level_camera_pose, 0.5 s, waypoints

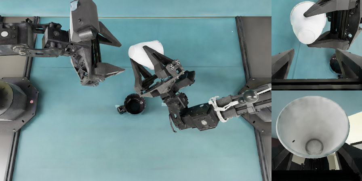R 10 449 226, -56 -29 78, -56 82 -10, 55. L -43 423 210, 79 60 13, 16 0 -99, 64. Camera 688, 0 96 28, 100 0 0
R503612306444471578444582490055 L489606302579560513516500401064

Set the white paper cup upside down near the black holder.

R502611306444471577444582490052 L489603303580558514517501401064
